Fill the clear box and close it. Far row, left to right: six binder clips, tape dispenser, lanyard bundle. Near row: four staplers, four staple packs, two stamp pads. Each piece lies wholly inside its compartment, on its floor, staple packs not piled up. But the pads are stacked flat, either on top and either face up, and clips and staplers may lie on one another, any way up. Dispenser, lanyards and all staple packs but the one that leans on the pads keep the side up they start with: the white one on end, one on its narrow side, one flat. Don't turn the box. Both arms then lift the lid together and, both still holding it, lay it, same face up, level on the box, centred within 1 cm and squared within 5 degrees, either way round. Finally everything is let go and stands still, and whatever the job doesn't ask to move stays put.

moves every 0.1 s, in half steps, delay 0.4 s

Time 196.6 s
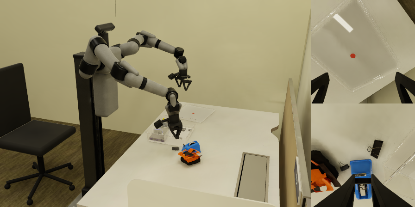C520 R528691636513599503487499599021e456596634 L547667781501600500459500591089e475583813

R523474562503522497500
R533466560502522495500
R532474565502522495500
R536480568504524494500
R533488573504524494500
R531492572505524496500
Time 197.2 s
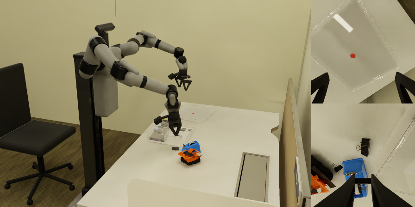C520 R528689643512599502500498600021e456595634 L547667781501600500459500591089e475583813

R528496571503522497500
R528498571503522497500
R527498573505522496500
R525500574506524498500
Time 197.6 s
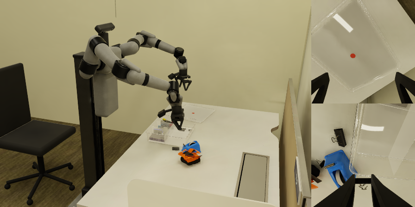C520 R534686656515599503518495598021e457595635 L547667781501600500459500591089e475583813

R524502572504524499500
R523502575505522496500
R524500576505522496500
R523500575506524498500
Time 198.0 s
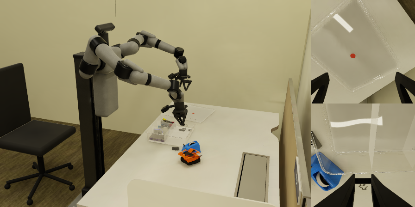C520 R539685671517599502536492593021e460597639 L547667781501600500459500591089e475583813

R525498574506524498500
R525496578508522497500
R525496578508522497500
R526496578508524497500
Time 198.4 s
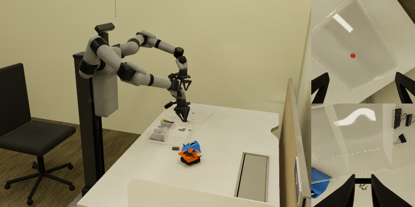C520 R543686682518598502550489586021e463600642 L547667781501600500459500591089e475583813

R522502566506522498500
R521508556506518498500
R516522537504518499500
R515532524503518497500
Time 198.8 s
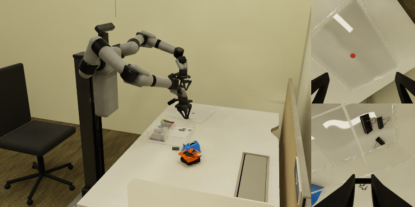C520 R547686696519598502563486576021e467604648 L547667781501600500459500591089e475583813

R509548514501514497500
R508556510501508497500
R506540504
R505532502
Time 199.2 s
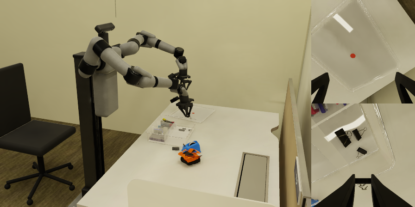C520 R550689706520598503572483567021e470608654 L547667781501600500459500591089e475583813

R510528503
R508532504
R506526504
R507516506
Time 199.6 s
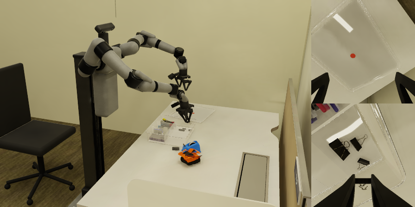C520 R550698707520598502576483563021e470614658 L547667781501600500459500591089e475583813

R507512506
R508510504
R507510502
R509508501
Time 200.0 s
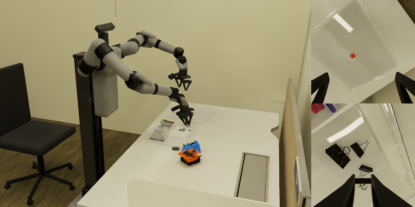C520 R550704707520598502576483563021e471617661 L547667781501600500459500591089e475583813

R510506503
R510506503
R510506503
R507502502
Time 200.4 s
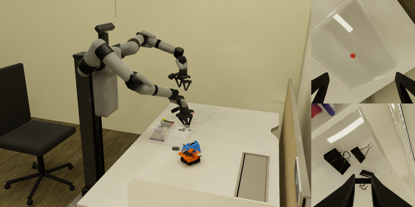C520 R550707707520598502576484563021e471618662 L547667781501600500459500591089e475583813

R507498502
R509496501
R509496501
R509494501
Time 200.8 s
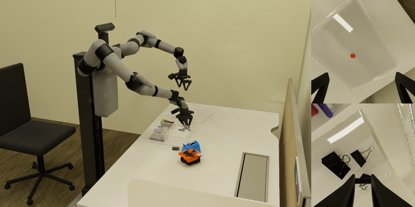C520 R550709707520598502576484563021e471619663 L547667781501600500459500591089e475583813

R510496503
R507496502
R503498501
hold
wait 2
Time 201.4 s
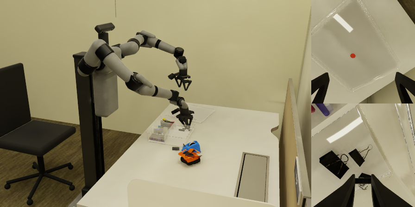C520 R551709707521598502576483563021e471619664 L547667781501600500459500591089e475583813

R500500500500500500514
R500500500500500500506
hold
hold
hold
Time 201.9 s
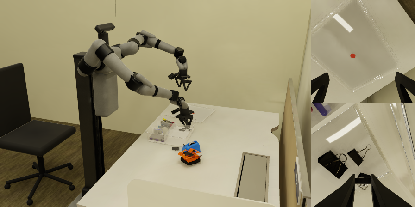C520 R551708707521598502576482563023e471619664 L547667781501600500459500591089e475583813

hold
hold
R500482500
R500466500
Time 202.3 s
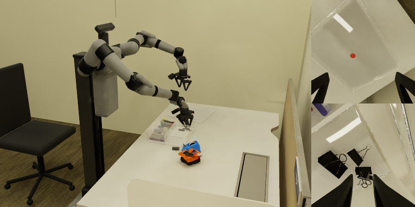C520 R551708707521598502576482563027e471619664 L547667781501600500459500591089e475583813

R502444499
R499436492
R497432491498500501500
R497430491497498499500
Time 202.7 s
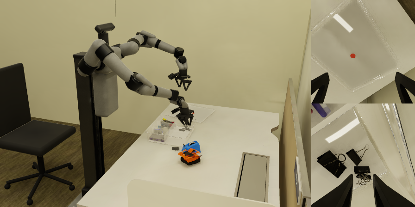C520 R551706708522598503575481563027e471618663 L547667781501600500459500591089e475583813

R497438486497490497530
R498444484497482497530
R494460472495482498518
R494468466496484495500
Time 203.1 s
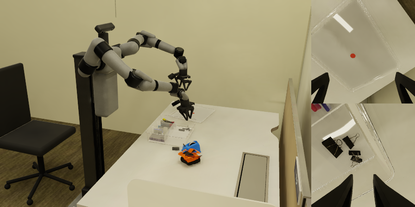C520 R552693709523597504574480564027e471612658 L547667781501600500459500591089e475583813

R495480451496482495500
R494490438495480493500
R495498427493478492500
R493500424493476492500
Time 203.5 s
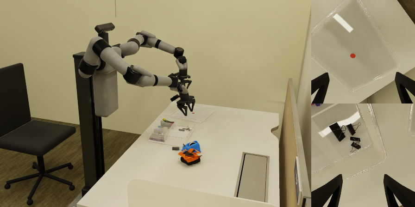C520 R551683706526596504566479572056e469606652 L547667781501600500459500591089e475583813

R493500424493474492500
R494500421492476490500
R493500422490476491500
R492502420491476493500
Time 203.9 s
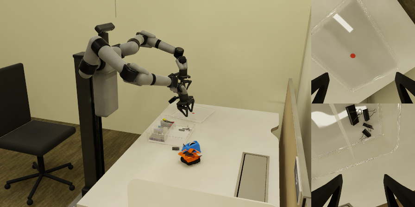C520 R550681694531595507551478583056e465601645 L547667781501600500459500591089e475583813

R494500421490476491500
R496500420490478491500
R493500422490478491500
R492500420490476491500
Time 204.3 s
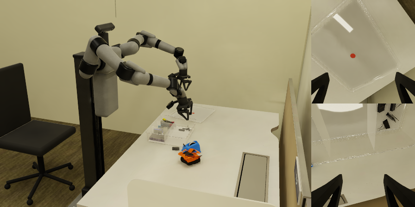C520 R549681682536593509535478591056e461598640 L547667781501600500459500591089e475583813

R492502420490476491500
R494502419488478492500
R491502422488478492500
R491500424490478491500
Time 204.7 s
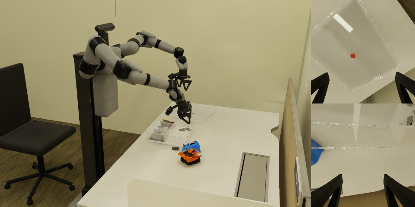C520 R549681667542590511514482597056e458595636 L547667781501600500459500591089e475583813

R493500424490480491500
R494504426488482490500
R496502455492488495500
R496510467494490496500
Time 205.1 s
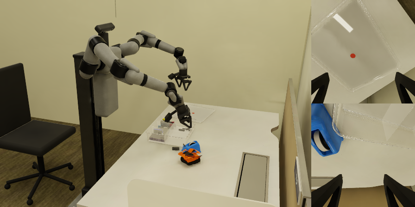C520 R548681655546588513497487599056e455594633 L547667781501600500459500591089e475583813

R497518469493488494500
R498516477496494495500
R493524488497496499500
R500524494497494497500
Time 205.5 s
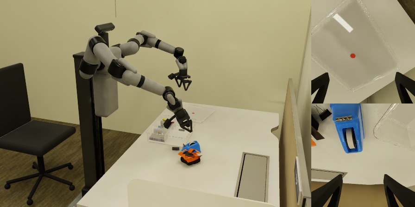C520 R547682643549586513486494599056e453593632 L547667781501600500459500591089e475583813

R498528490495494498500
R497524499497494499500
R499518503
R500514500
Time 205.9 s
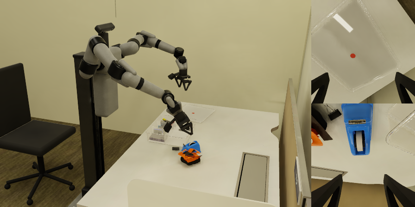C520 R547684639552585513480497598056e453595632 L547667781501600500459500591089e475583813

R500514500
R501512502e497516497
R501512502e496516495
R498514501
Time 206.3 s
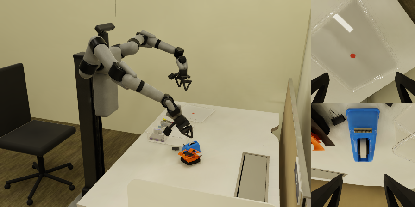C520 R546689638552584513478499597056e454598632 L547667781501600500459500591089e475583813

R497512497
R499504498
hold
R503498497
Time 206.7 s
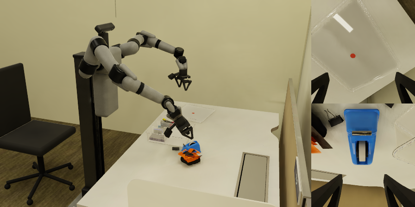C520 R546691639552584514477499597056e454600632 L547667781501600500459500591089e475583813

hold
R503498497
R500500496
hold
R500518496
R500536494500498500500
R496550500
R496552512
R501538515
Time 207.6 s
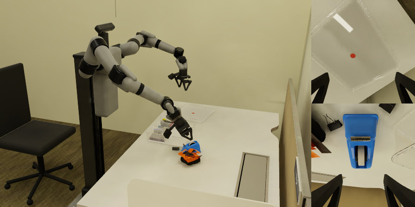C520 R546692637552584512477500597056e454602633 L547667781501600500459500591089e475583813

R502526510
R503512508502498499474
R503502508502498499474
R502500506502498499486
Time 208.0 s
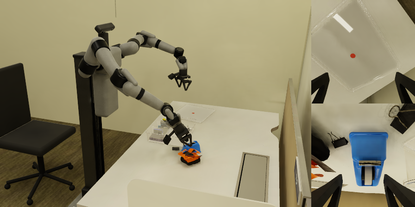C520 R545701636551585512477500597056e455606634 L547667781501600500459500591089e475583813

R502500506502498499489
R502500506502498499489
R502500506500498500489
R502488506
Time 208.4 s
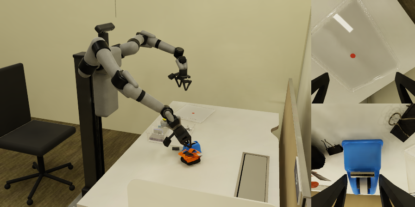C520 R546703636551585513476499597043e456608635 L547667781501600500459500591089e475583813

R500478504
R500460500
R502446495
R501430487
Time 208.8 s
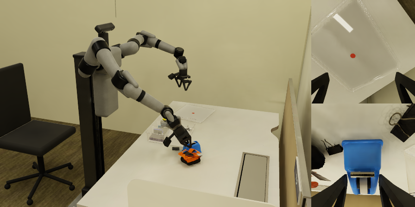C520 R546703637551585514476499597043e456607635 L547667781501600500459500591089e475583813

R500422489
R501424491
R501432491
R499464492
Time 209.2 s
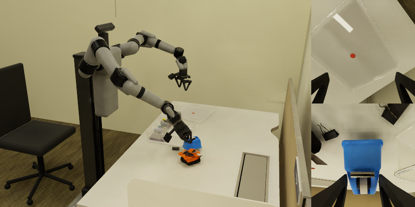C520 R546696639551584515474498597042e455603633 L547667781501600500459500591089e475583813

R497488492
R496500495
R494502496
R497500497
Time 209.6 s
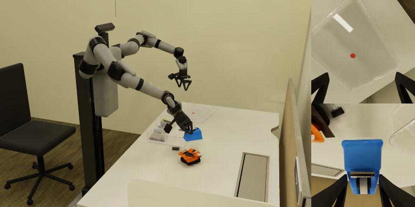C520 R547682638552584515474499597042e452595631 L547667781501600500459500591089e475583813

R497500497
hold
hold
hold
hold
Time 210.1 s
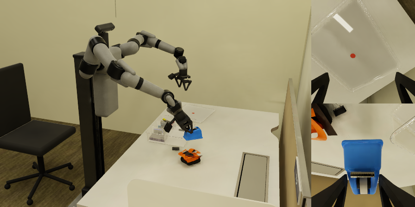C520 R546682638552584514474499597042e452594631 L547667781501600500459500591089e475583813

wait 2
R495486521501508502490
R489474540501516504490
R489464557501518504490
R491464557500520504490
R489472562500520504490
R488480560500520504490
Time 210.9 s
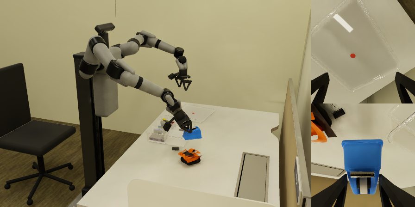C520 R545681639551585512479499598042e451593630 L547667781501600500459500591089e475583813

R485492563501520504490
R486498565501522502490
R489498568501522502490
R489500568501520502490
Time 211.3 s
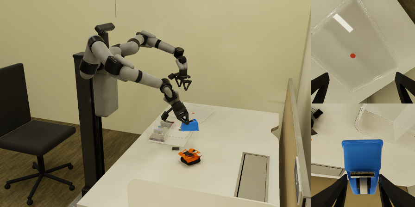C520 R542674654548587504496498600042e449588629 L547667781501600500459500591089e475583813

R490498572500520500490
R489500579501520502490
R488502577501520502490
R488504571500518500490
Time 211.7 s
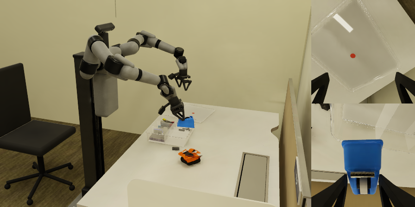C520 R539674664546589497510498599042e449588629 L547667781501600500459500591089e475583813

R491506546502510499490
R494514536503508501490
R497518531500512500490
R496516525500510500490
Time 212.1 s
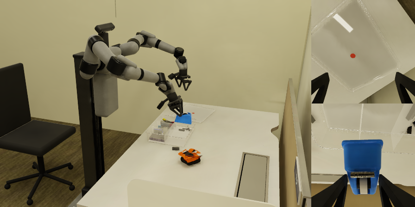C520 R537673677545589489525499597042e452590632 L547667781501600500459500591089e475583813

R495520527503504501490
R499522513502506499490
R501524508499506498490
R500520506
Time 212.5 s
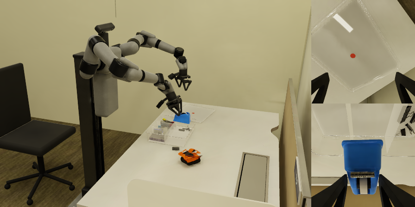C520 R536676683543589485533500595042e454593633 L547667781501600500459500591089e475583813

R506516504
R506512500
R506512500
R507510502
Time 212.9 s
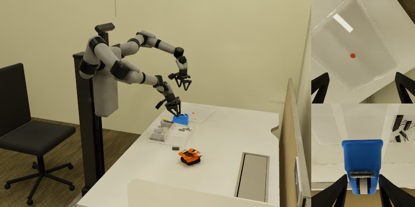C520 R534680687542590485535499594042e456596635 L547667781501600500459500591089e475583813

R507512502
R505514502
R506510504
R506504504
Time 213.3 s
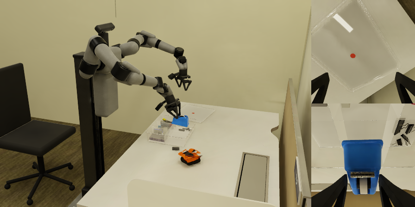C520 R534682687542590484536500593042e456597635 L547667781501600500459500591089e475583813

R508500504
R508498504
R508500504
R508500504
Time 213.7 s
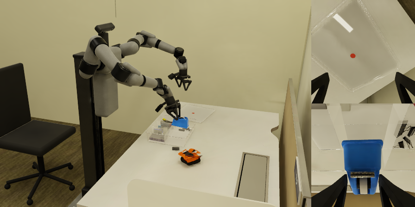C520 R534684686541590484536500593042e457599635 L547667781501600500459500591089e475583813

R505500502
hold
hold
hold
hold
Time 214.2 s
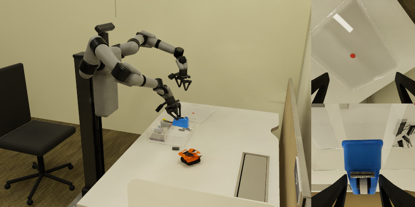C520 R534684687542589484536500593042e457599636 L547667781501600500459500591089e475583813

R500518500500502500490
R500536500
R497548503
R495548504
R498538505
R499520503
R501516502
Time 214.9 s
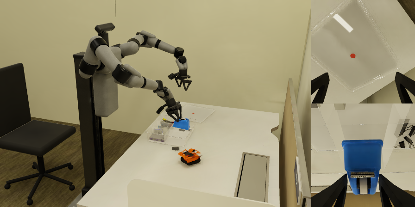C520 R535689686543589484537499593042e457602637 L547667781501600500459500591089e475583813

R501516502
R499518503
R497516503
R500512500
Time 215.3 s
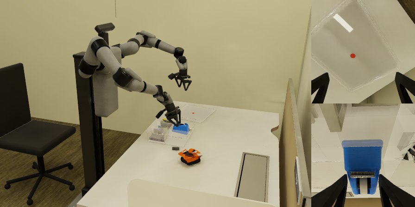C520 R535695687542589484536499593042e458606638 L547667781501600500459500591089e475583813

R500508500
R500508500
R499510503
R499510503
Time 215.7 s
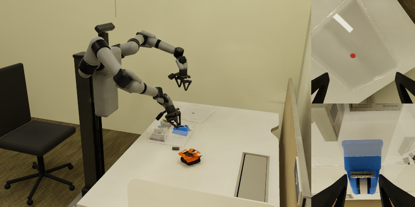C520 R535698687542589484536499593042e458608639 L547667781501600500459500591089e475583813

R498510501
R500504500
hold
hold
